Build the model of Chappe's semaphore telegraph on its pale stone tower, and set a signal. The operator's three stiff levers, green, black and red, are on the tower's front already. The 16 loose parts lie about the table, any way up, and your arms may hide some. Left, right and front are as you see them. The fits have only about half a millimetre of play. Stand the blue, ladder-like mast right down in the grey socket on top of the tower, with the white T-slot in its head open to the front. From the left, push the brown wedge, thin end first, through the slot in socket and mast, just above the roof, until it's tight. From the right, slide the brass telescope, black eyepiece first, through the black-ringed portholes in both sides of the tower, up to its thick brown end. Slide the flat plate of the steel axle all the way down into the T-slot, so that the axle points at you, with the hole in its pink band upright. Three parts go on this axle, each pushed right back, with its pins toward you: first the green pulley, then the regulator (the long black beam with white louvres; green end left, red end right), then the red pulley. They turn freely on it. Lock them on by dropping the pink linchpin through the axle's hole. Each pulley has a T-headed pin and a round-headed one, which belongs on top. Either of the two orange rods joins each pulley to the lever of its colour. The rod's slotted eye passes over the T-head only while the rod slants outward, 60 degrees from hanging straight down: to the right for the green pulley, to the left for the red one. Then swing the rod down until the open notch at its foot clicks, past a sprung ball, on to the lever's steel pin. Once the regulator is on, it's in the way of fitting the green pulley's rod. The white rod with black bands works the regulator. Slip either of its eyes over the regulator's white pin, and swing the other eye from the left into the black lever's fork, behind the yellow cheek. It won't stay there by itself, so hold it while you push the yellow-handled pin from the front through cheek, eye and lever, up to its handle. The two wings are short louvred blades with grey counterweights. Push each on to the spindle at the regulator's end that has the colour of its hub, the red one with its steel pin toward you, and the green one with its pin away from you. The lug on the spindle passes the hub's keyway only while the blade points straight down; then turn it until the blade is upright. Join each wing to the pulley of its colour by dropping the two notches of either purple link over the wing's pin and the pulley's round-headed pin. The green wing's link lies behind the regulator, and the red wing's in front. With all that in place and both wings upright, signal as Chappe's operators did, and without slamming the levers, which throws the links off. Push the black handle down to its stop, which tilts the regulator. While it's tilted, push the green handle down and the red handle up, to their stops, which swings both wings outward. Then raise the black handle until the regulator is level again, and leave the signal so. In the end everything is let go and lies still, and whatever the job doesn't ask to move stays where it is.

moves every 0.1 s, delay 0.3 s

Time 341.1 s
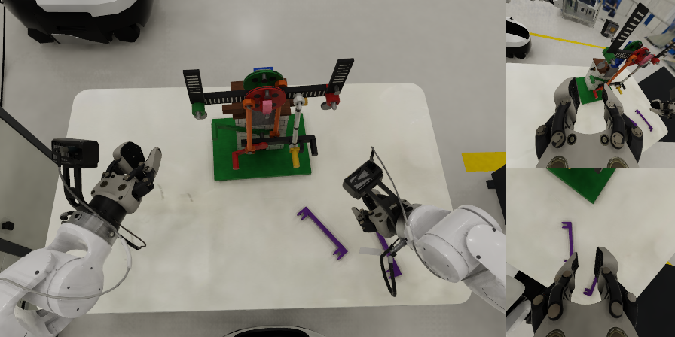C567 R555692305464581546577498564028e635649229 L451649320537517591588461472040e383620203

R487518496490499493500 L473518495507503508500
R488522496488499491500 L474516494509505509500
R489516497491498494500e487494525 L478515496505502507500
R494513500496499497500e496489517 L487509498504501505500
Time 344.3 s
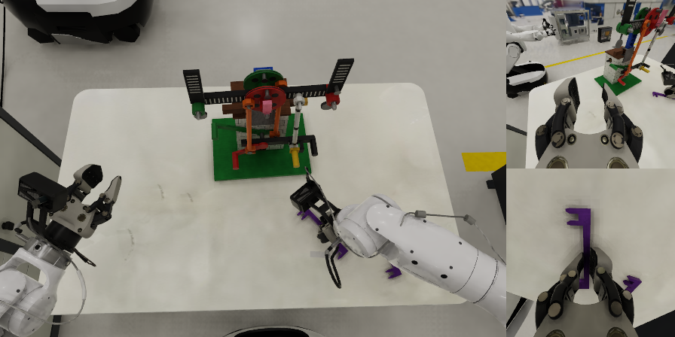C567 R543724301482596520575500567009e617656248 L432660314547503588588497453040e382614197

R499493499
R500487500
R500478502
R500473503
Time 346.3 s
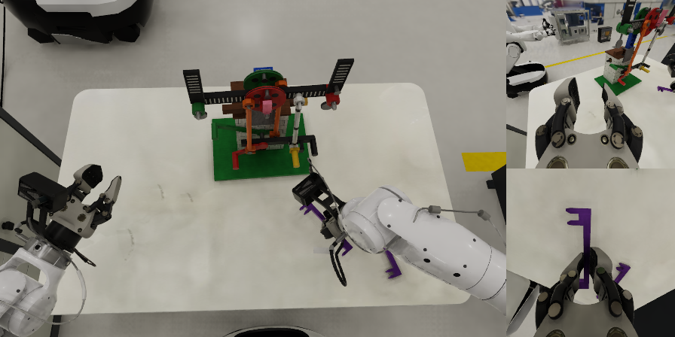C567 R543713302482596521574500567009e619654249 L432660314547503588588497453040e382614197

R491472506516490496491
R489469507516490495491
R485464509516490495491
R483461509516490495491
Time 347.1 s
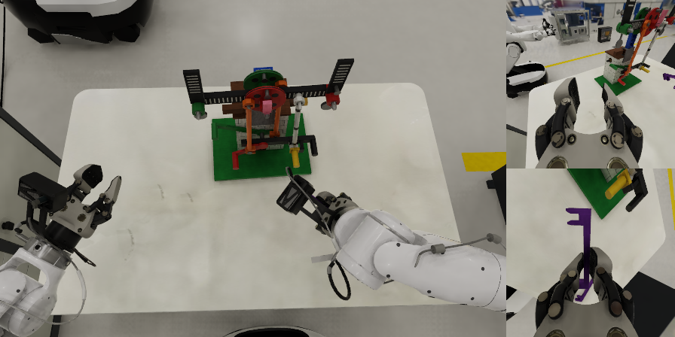C567 R537692308483582554555462574009e619649253 L432660314547503588588497453040e382614197

R477451516517491494491
R477452516517491494491e481498515
R476452516516491494491e479500514
R476453517516492495491
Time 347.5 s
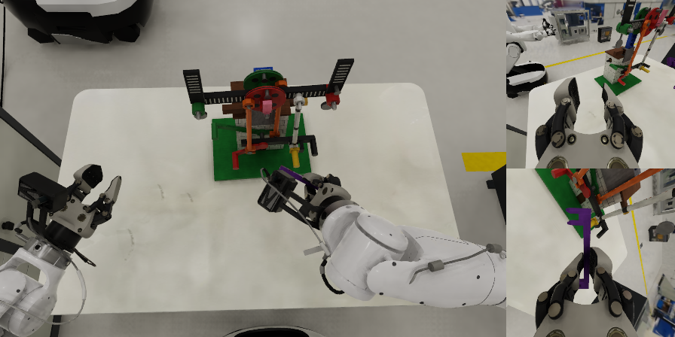C567 R528673314480569570542442570009e613647259 L432660314547503588588497453040e382614197

R478454519517493494491
R478456518517493493491
R478460518516493492491e481499509
R479462518516493492491e482505506
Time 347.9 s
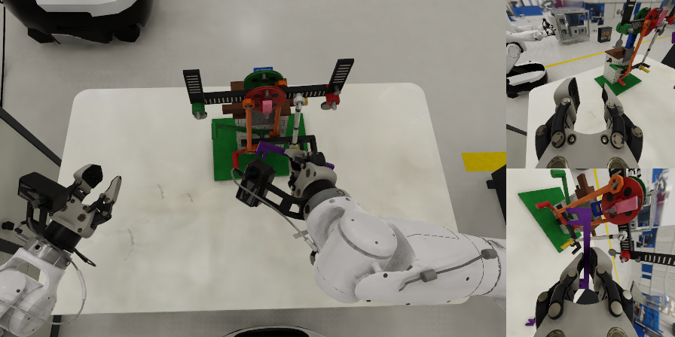C567 R519654320476552582528423557009e606645264 L432660314547503588588497453040e382614197

R482468517516494494491
R484471518516494493491
R486476517517495491491e492505501
R488480516517495492491e492513497
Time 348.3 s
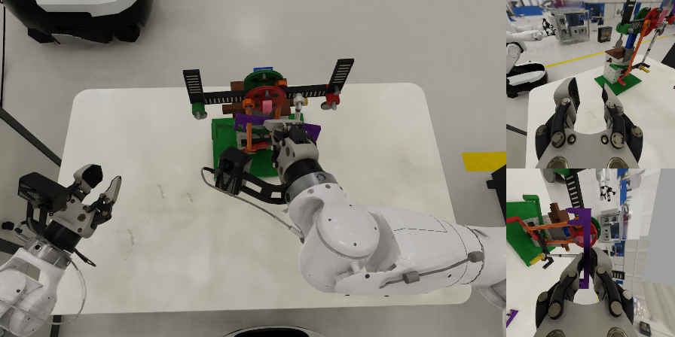C567 R510637328471533590514409538009e599643268 L432660314547503588588497453040e382614197

R491492515515496493491
R495495516515497492491
R498501517511498493491e501510495
R501502519507499496491e498515494
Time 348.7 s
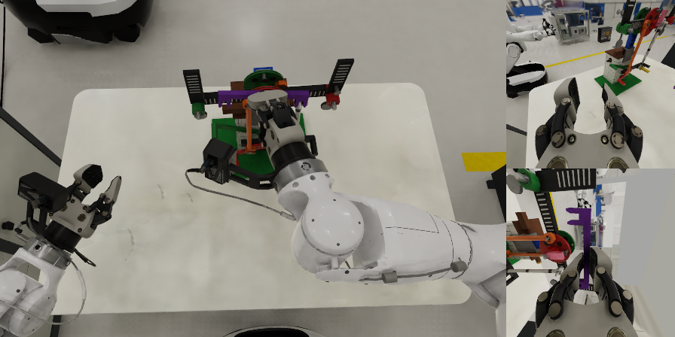C567 R504627334466512593502401514009e597644269 L432660314547503588588497453040e382614197

R501507524
R501505528
R494505527
R489505524e479510502
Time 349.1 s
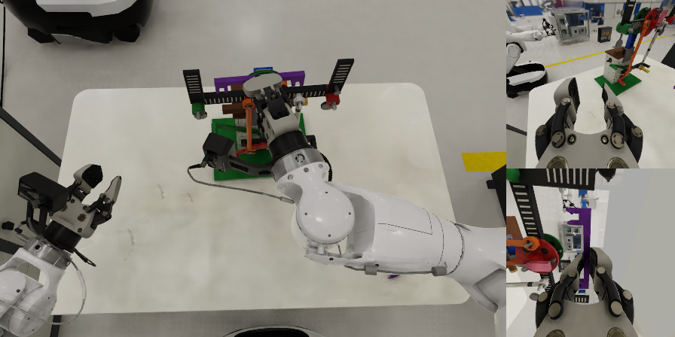C567 R503626342464501593495400499009e596646267 L432660314547503588588497453040e382614197

R491505514e483513499
R491507507
R487505503
R484505501
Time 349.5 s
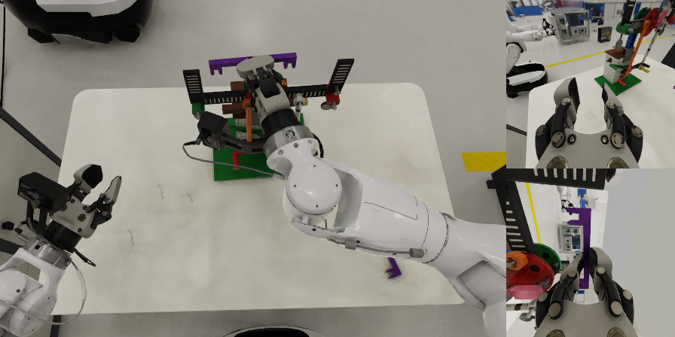C567 R500627351464500593495400499009e592647268 L432660314547503588588497453040e382614197

R488504502
R494503502e490508497
R495502500e491509496
R494504500
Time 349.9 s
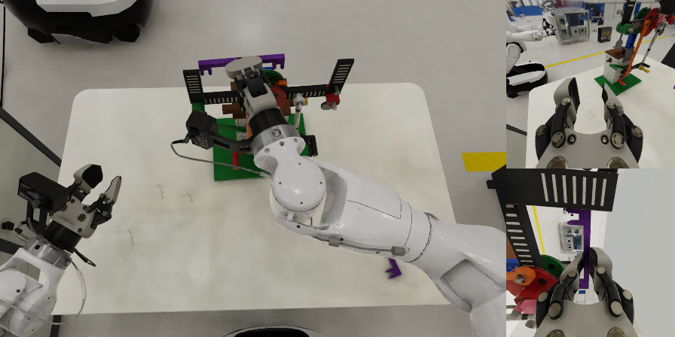C567 R495629352464501593495400499009e586649268 L432660314547503588588497453040e382614197

R493503500
R493504500
R493504499
R495503499
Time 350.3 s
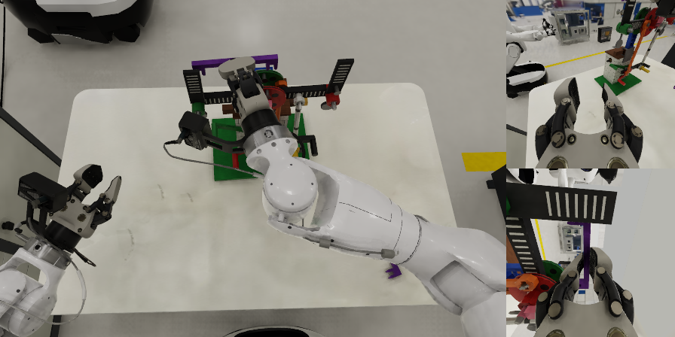C567 R492629352464501593495400499009e583651268 L432660314547503588588497453040e382614197

R498502500
Re496505498
Re497505498
R499503501
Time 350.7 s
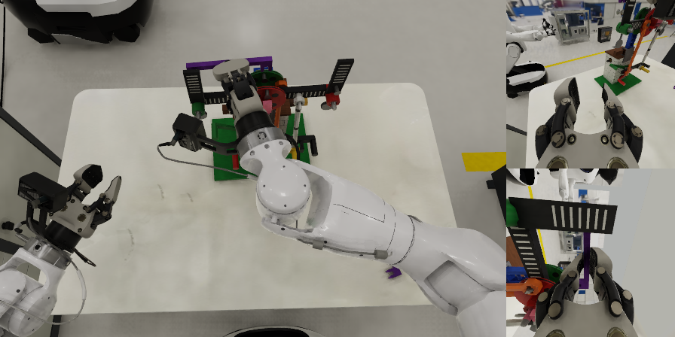C567 R490630351464501593495400499009e581652268 L432660314547503588588497453040e382614197

hold
hold
hold
hold
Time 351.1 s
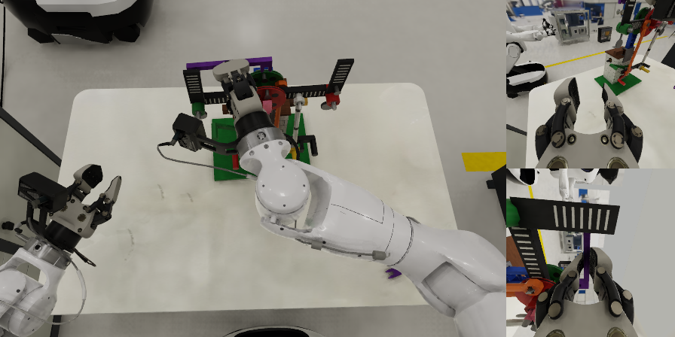C567 R490630351465501594495400499009e581652267 L432660314547503588588497453040e382614197

hold
hold
hold
hold
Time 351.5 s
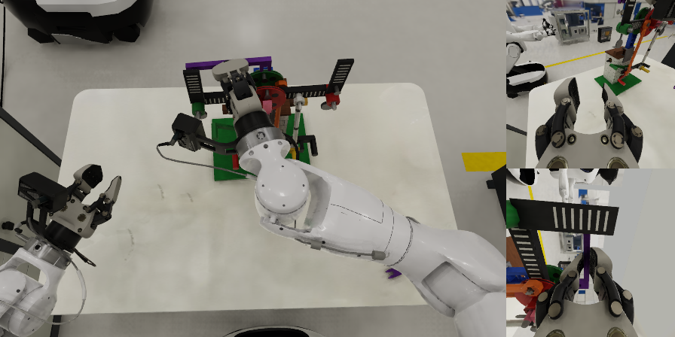C567 R490630351464501593495400499009e580653267 L432660314547503588588497453040e382614197

hold
R500503499
R500506499
R500506499
R500505500
R501505500
R501506500
R501506500
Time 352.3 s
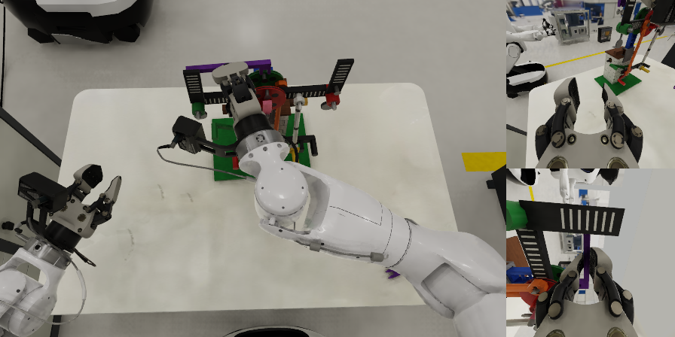C567 R490632351464501593495400499009e580653267 L432660314547503588588497453040e382614197

R500506500e497507496
R501506500e497507495
R500504500
hold
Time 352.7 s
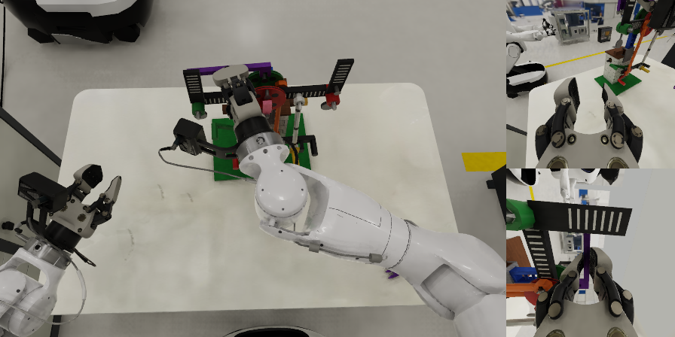C567 R490634351464501593495400499009e581654266 L432660314547503588588497453040e382614197

hold
hold
R500502501
R500505501
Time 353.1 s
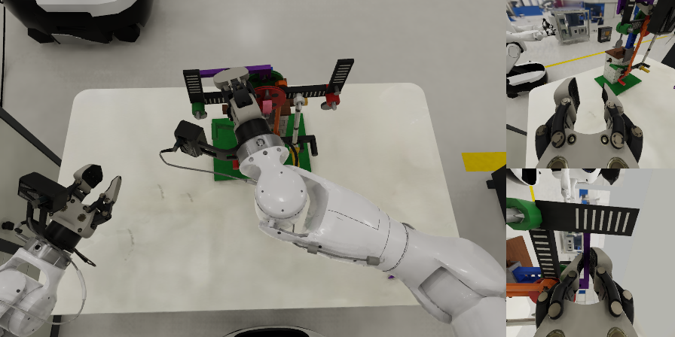C567 R490635351464501593495400499009e580656265 L432660314547503588588497453040e382614197

R500507500499500501491
R499508500
R500505500
R500502500
hold
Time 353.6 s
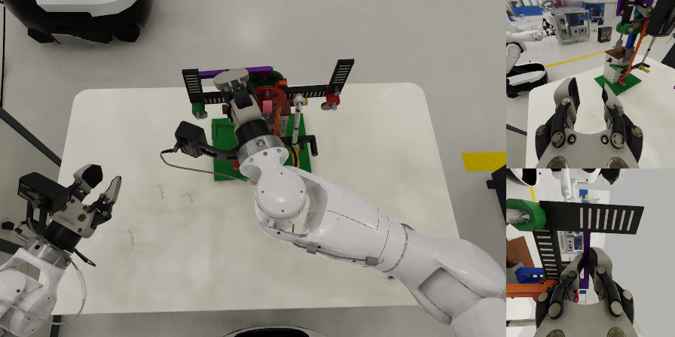C567 R490637351464501593496400500009e580656265 L432660314547503588588497453040e382614197

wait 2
R500500501
R500500501500500500514
R501500501500500500512
R501500500500500500509
hold
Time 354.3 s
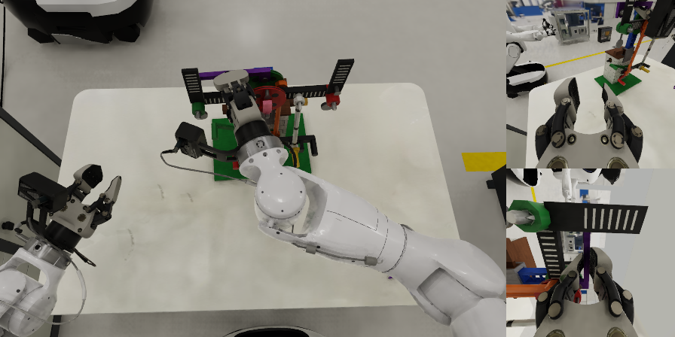C567 R490637351464502593496400500010e580657265 L432660314547503588588497453040e382614197

hold
hold
hold
R502499494
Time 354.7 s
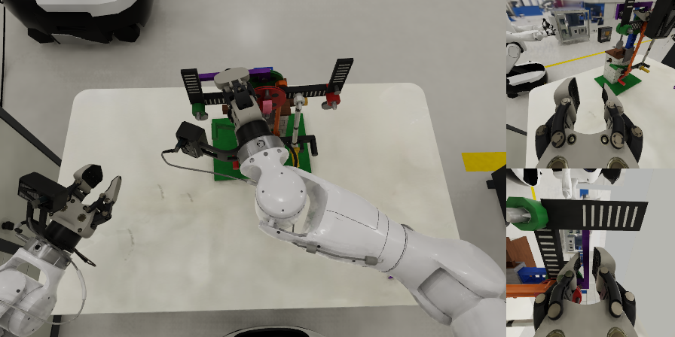C567 R490638352464502593496400500020e581657264 L432660314547503588588497453040e382614197

R504499488
R506501479
R508503474
R512505470e513518483
R517507469e516520479
R515507476
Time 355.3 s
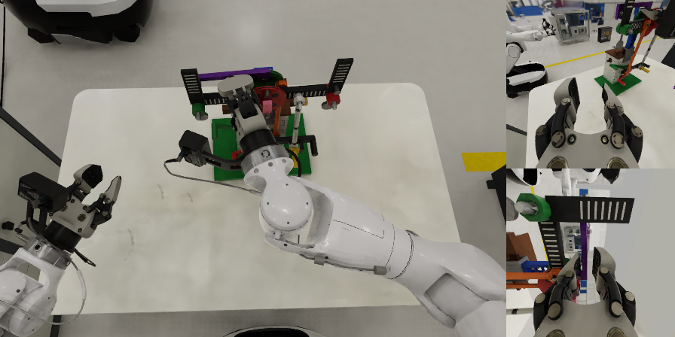C567 R492637346465501593496400500020e583659263 L432660314547503588588497453040e382614197

R518509480493502504500
R522513478487503508500
R515508485491502507500
R516510488491502507508
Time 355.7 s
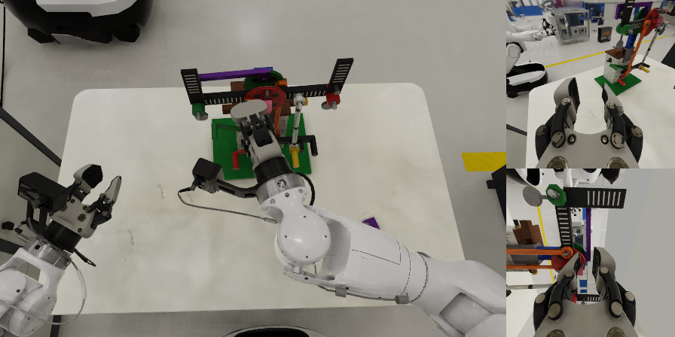C567 R498639335465503593497400502020e589665256 L432660314547503588588497453040e382614197

R522515485487503509508
R527518482485505510505
R528518482485506510500e499521470
R518511489491503506500e496515477
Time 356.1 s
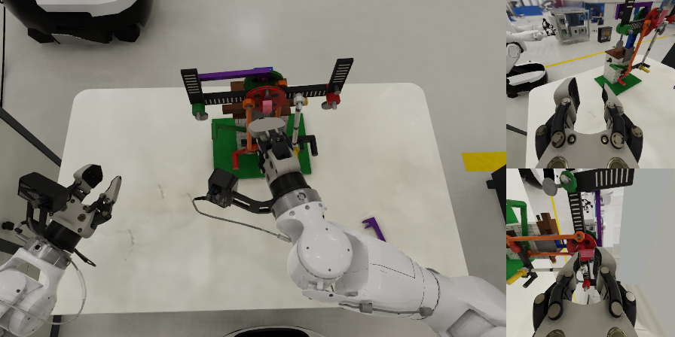C567 R506644328467515593508402518024e591670250 L432660314547503588588497453040e382614197

R517512489492504507500
R523516486489505509500
R519514489491504507500
R521513490492505506500
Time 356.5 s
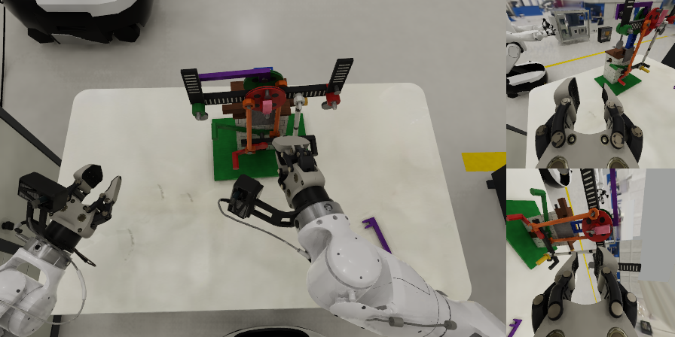C567 R515650322470527591520408534027e592676241 L432660314547503588588497453040e382614197

R525518487489506508500e494513470
R521516489491505507500e492513471
R521516489491506507500
R526519487489507508500
